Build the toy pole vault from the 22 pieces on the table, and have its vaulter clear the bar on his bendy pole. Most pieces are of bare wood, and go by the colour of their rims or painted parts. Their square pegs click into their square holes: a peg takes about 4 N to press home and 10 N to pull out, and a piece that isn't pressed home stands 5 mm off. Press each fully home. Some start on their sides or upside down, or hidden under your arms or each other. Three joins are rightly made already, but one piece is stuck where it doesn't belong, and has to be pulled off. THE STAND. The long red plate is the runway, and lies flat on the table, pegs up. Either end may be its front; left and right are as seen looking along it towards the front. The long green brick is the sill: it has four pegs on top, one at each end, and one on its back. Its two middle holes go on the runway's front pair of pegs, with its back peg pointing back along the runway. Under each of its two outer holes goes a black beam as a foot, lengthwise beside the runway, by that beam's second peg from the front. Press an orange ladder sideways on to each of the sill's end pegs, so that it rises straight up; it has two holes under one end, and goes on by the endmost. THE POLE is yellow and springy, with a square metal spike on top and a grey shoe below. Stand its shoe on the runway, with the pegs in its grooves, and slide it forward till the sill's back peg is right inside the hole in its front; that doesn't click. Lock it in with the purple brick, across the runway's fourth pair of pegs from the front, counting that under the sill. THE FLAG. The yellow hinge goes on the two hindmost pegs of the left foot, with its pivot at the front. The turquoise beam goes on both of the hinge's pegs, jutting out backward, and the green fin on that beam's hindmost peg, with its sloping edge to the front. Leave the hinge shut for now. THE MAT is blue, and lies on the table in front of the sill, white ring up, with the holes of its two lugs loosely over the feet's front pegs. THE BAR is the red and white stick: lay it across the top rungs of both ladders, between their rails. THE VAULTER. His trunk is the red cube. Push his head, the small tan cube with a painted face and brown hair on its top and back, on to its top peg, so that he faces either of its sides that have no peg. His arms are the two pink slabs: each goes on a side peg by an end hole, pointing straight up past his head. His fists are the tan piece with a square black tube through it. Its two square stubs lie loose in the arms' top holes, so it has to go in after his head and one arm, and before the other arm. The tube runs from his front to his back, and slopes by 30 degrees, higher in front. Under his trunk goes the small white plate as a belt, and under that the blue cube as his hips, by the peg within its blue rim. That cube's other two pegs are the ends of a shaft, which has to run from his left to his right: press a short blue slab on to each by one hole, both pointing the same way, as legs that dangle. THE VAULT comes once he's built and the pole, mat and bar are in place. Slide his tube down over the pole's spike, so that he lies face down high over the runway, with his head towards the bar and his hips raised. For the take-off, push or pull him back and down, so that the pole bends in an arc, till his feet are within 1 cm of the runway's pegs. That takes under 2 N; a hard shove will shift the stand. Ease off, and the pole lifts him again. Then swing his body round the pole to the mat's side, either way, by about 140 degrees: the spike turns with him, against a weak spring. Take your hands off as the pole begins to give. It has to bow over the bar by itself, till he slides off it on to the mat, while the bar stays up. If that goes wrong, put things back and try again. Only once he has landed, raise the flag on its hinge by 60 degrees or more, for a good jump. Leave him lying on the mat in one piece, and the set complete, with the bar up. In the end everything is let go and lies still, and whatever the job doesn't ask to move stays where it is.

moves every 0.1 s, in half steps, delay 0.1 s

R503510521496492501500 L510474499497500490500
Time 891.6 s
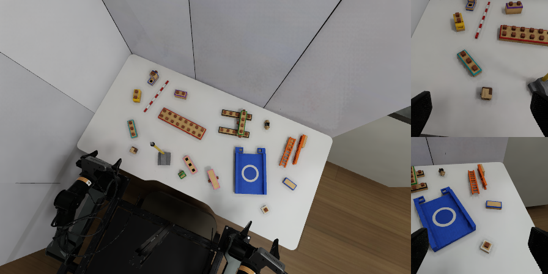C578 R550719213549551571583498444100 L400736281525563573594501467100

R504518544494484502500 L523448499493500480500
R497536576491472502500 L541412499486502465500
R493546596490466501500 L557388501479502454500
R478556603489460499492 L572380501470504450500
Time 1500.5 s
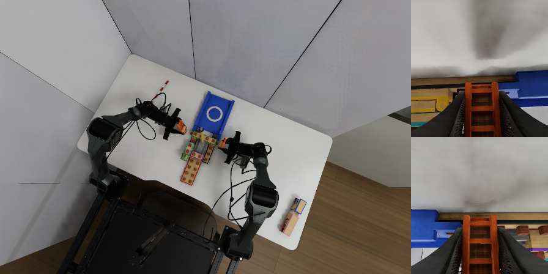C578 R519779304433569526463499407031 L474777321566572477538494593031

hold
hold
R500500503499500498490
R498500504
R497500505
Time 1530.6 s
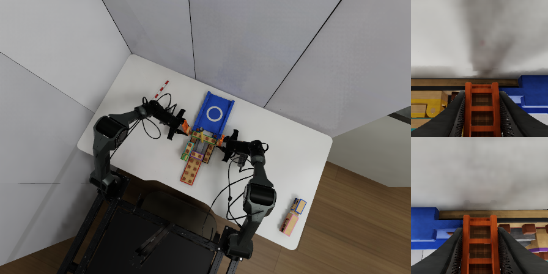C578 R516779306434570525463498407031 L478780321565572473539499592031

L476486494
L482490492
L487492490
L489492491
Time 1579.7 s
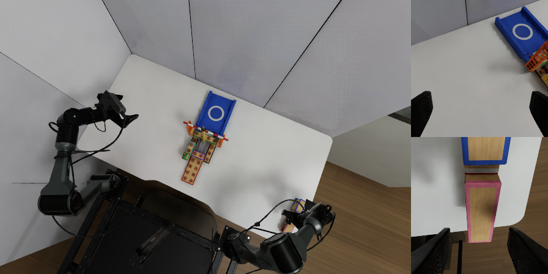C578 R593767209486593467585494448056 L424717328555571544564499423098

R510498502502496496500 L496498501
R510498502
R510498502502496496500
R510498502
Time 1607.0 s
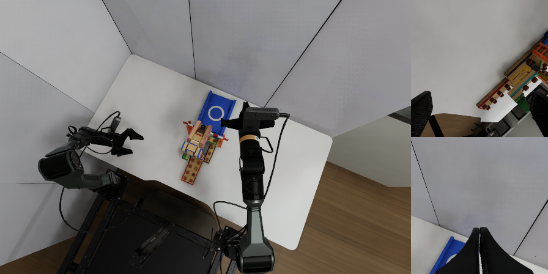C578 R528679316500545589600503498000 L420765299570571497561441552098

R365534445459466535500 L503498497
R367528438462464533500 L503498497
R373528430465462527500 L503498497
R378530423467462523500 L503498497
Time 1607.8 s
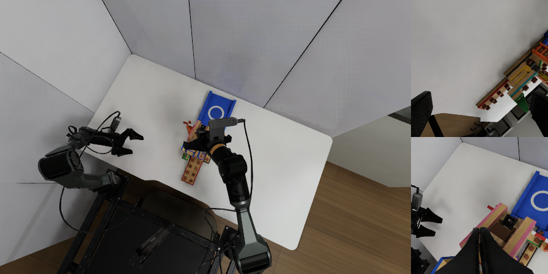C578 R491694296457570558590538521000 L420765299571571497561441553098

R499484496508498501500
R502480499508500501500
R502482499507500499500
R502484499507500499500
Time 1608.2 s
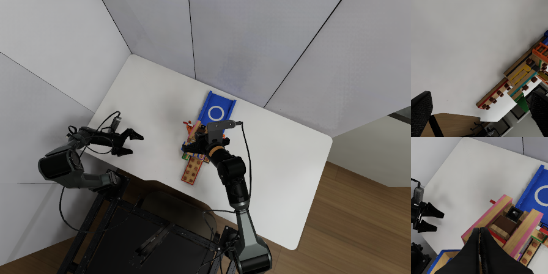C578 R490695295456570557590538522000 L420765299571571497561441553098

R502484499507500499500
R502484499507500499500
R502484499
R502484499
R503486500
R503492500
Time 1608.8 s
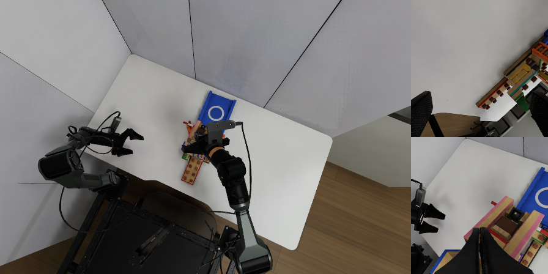C578 R490694295456568558590538523000 L420765299571570497561441553098

R503496500
R503496500
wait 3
R496508493
R490518485
R490528482
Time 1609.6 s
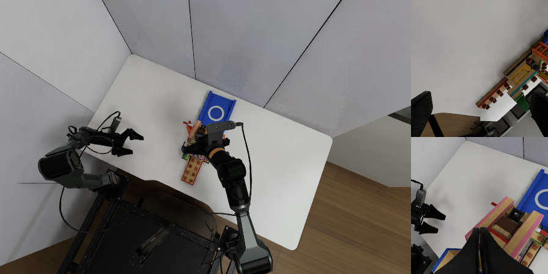C578 R489694294456568559590538523000 L420765299571570497561441553098

R493532485
R494526484497504503500
R492522481497504503500
R486518472494506502500
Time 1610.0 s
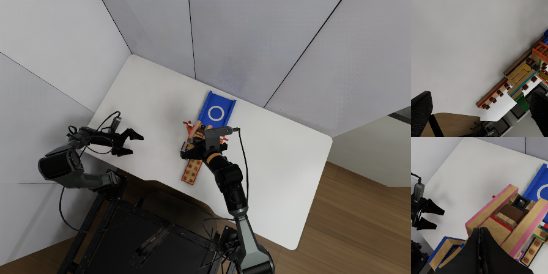C578 R488698290456568559590537523000 L420765299571570497561441553098

R486520465493508504500
R480530452488510505500
R476540441487512506500
R474552436484514506500
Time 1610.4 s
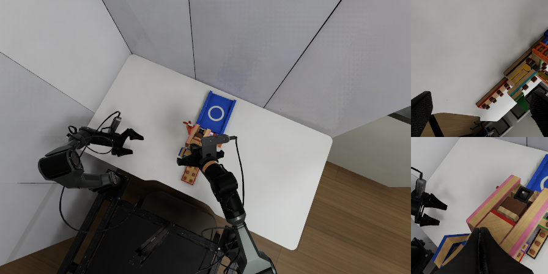C578 R485701284457569559590539520000 L420765299571570497561441553098

R474560433482516507500
R475568434482516507500
R478574437482516507500
R480580443482516507500
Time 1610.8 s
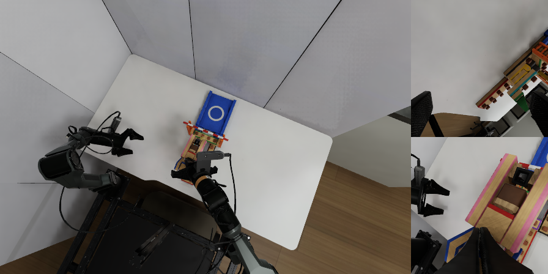C578 R480709273459571556589544510000 L420765299571570497561441553098

R481582448484516506500
R484586451484516506500
R485588452484516503500
R486588456485516505500
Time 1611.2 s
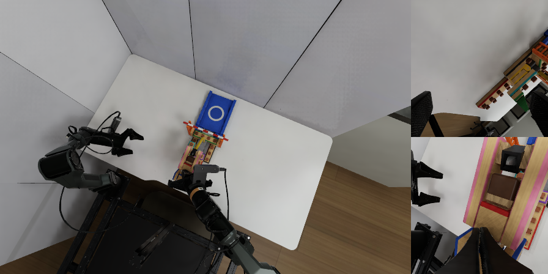C578 R476722263460574553588547500000 L420765299571570497561441553098

R486588459485516505500
R487590466485516505500
R488594471484514506500
R490598479484514503500
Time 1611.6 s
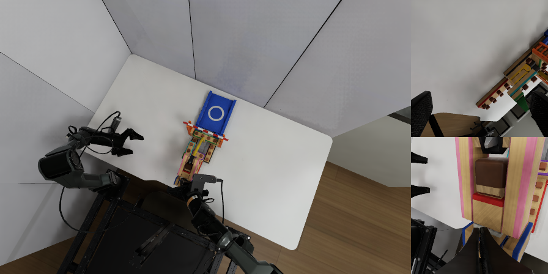C578 R474735257461576552586550490000 L420765299571570497561441553098

R494598484484514503500
R498588491486514502500
R500580497486512502500
R503570500487510500500
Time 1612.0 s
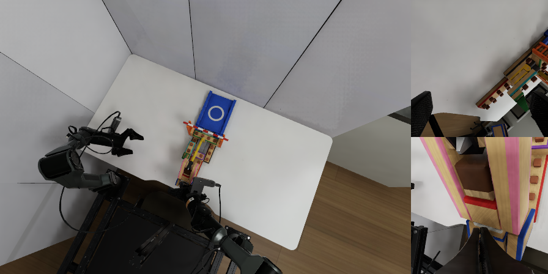C578 R472748255462579549583552481000 L420765299571570497561441553098

R504564502490510501500
R508558503490510501500
R511554506490510498500
R511538504492508497500
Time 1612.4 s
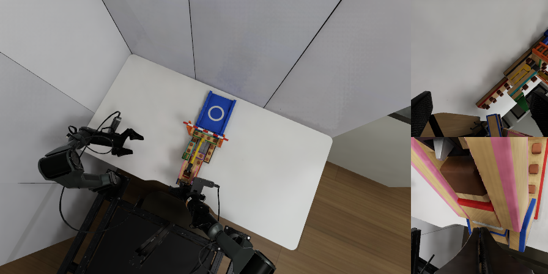C578 R471756255462580547581553476000 L420765299571570497561441553098

R513528502495506497500
R511520501496504495500
R511518501496504495500
R511518501496504495500
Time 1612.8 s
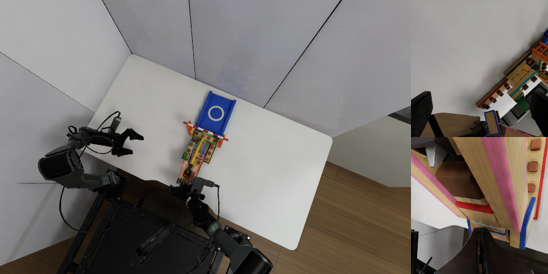C578 R471758255462580547581554475000 L420765299571570497561441553098

R511518501496504495500
R511518501496504495500
R513518500495504494500
R514518501495504494500
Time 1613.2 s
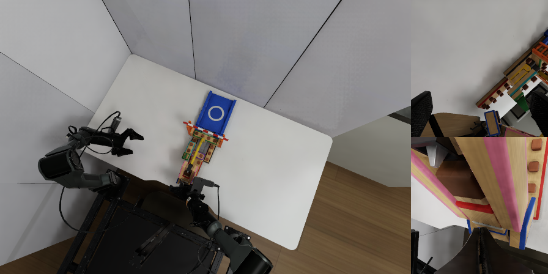C578 R471758255461579547581554475000 L420765299571570497561441553098

R514518501495504494500
R513518502496506495500
R513518502496506495500
R511516501496506495500
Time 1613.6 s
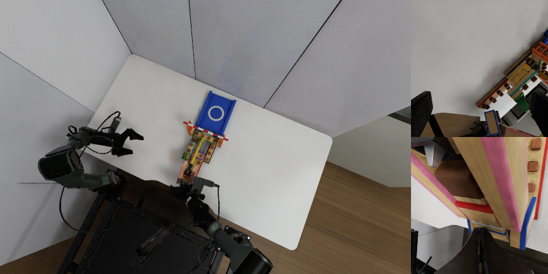C578 R471758255461580546581554475000 L420765299571570497561441553098

R511518501495504494500
R511518501495504494500
R511518501496504493500
R513516502496504495500
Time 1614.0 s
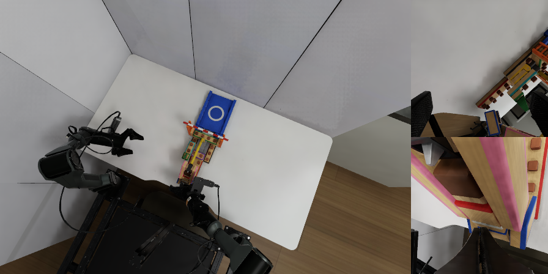C578 R471758255461580546581554475000 L420765299571570497561441553098

R513516502498504494500
R511516501498504494500
R513516502496504495500
R511516501495504494500
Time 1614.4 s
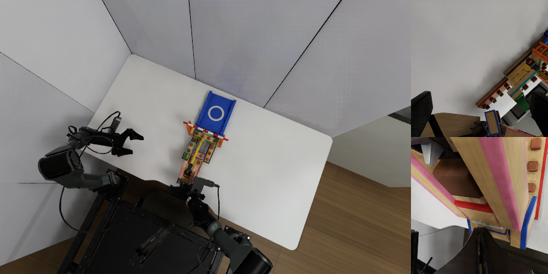C578 R471758255461580546580554475000 L420765299571570497561441553098

R511516501496504493500
R511516501498504494500
R513516502498504494500
R513516502498504494500
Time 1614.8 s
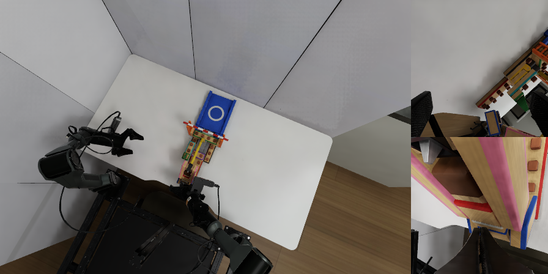C578 R471758255461580546580554475000 L420765299571570497561441553099

R511516501495504494500
R513516500495504494500
R513520502496504493500
R514524504496506495500
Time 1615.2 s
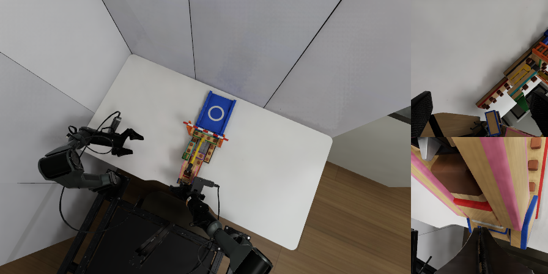C578 R471758255461580546581553475000 L420765299571570497561441553099

R512526505498506494500
R514528504498504494500
R515528505498504494500
R514526504499506496500
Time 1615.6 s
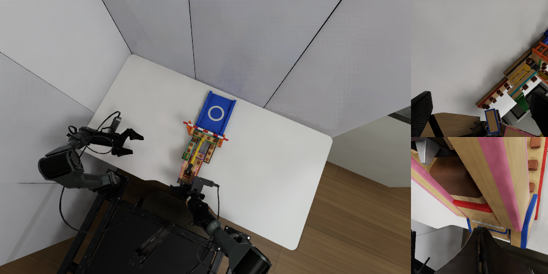C578 R471760255461580545581553475000 L420765299571570497561441553099

R514524504499506496500
R515522503499506496500
R515520503499506496500
R514520501499506496500
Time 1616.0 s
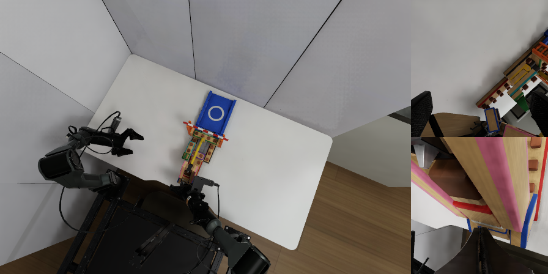C578 R471760255461580545581553475000 L420765299571570497561441553099

R514520501499508496500
R514520501499508496500
R511516501499506496500
R508510501500506497500
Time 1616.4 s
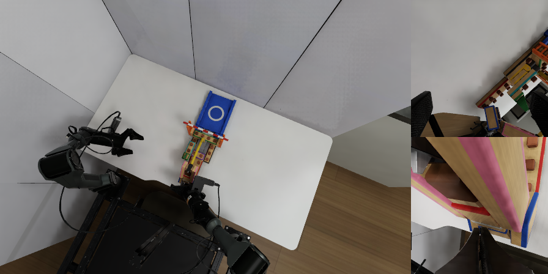C578 R472762255462581544581552474000 L420765299571570497561441553099

R507508502
R506508500
R506506500
R504506502
R504504502
R504504502
R504504502
R504502502
R504502502
R504502502
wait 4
R502488499502500499500
R500478497
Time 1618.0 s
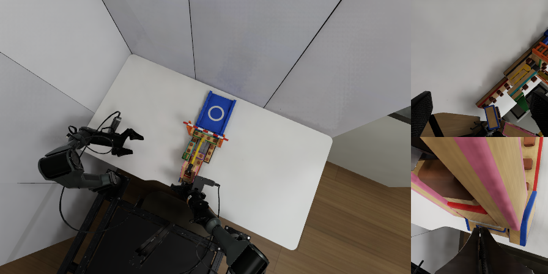C578 R472763255463582544582551473000 L420765299571570497561441553099

R499464496503496497500
R493448495506494500500
R486422499513488502500
R481400503518484503500
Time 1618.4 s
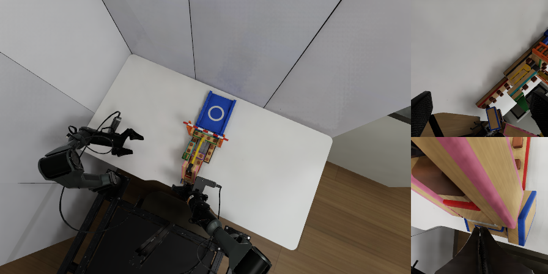C578 R475761254468584543584547471000 L420765299571570497561441553099

R484380512521480503500
R487368516523478502500
R494364529523478502500
R501366541525480502500
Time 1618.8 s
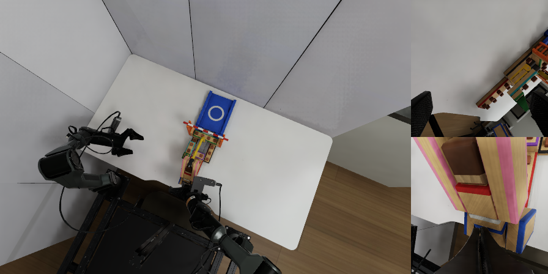C578 R474746254467583545587545481000 L420765299571570497561441553099

R507370554525480502500
R509374556524480500500
R510376557524478500500
R512378560524478500500
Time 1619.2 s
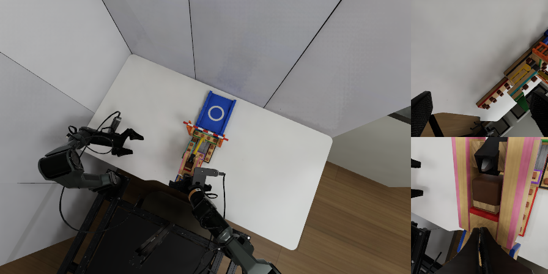C578 R478729263465580549589544492000 L420765299571570497561441553099

R513382568527478501500
R514388572526478499500
R517402575526478499500
R520410578524480498500
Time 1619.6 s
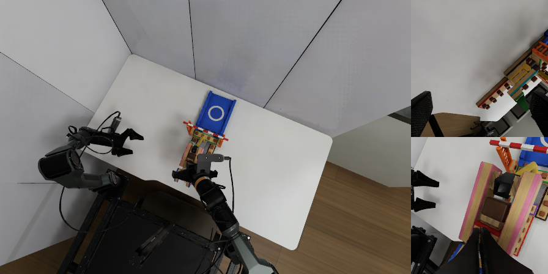C578 R482713273462576552590542505000 L420765299571570497561441553099

R517424575524482498500
R516432571524482498500
R515442564523484499500
R513448558521486500500
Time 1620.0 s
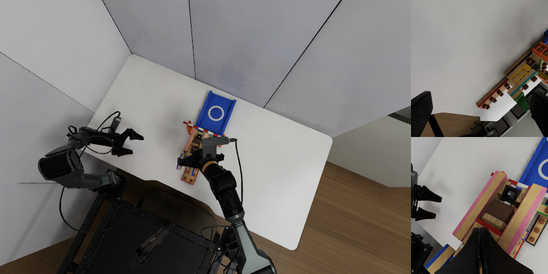C578 R487705285459574554591539516000 L420765299571570497561441553099

R509446547518490500500
R506442537514494501500
R501452523511496501500
R496462514513498502500
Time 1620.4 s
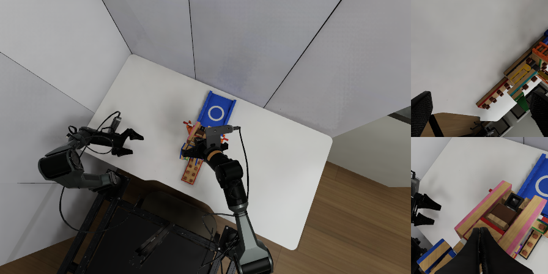C578 R489700292457572554590538521000 L420765299571570497561441553099

R494470508513498502500
R494470508513500502500
R494470508513500502500
R492470509514500504500
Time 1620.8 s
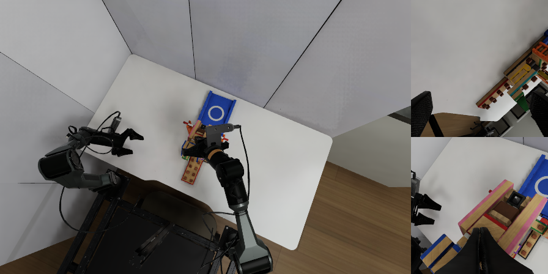C578 R490699292457573554590537521000 L420765299571570497561441553099

R495472510514500504500
R495470510513500502500
R492470509513500502500
R492472509514500504500
R495472510514500504500
R495472510513500502500
R494472508513500502500
R494472508514500504500
R495472510514500504500
R495472510513500502500
R494472508513500502500
R494472508514500504500
R494472508514500504500
R495472510513500502500
R495472510513500502500
R494472508514500504500
R494472508514500504500
R494472508513500502500
R495472510513500502500
R500470513506500500500
R509468516499498498500
R532452494503498500500
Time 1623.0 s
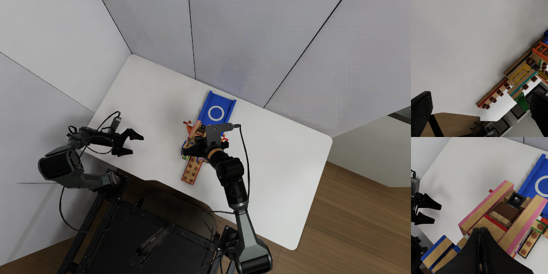C578 R490699292457574552590537521000 L420765299571570497561441553099

R552440471510500502500
R557456440517498504500
R556474418522498505500
R534514420522498505500
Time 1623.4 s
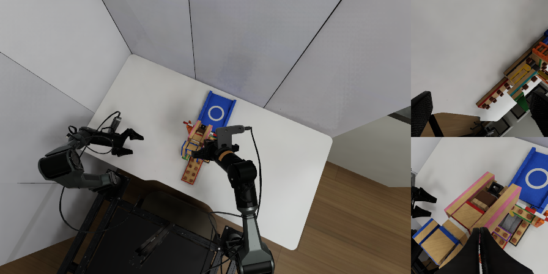C578 R499697286458576550591537520000 L420765299571570497561441553099

R516536439522502505500
R486524478522502505500
R465502509521502503500
R469478522521502503500
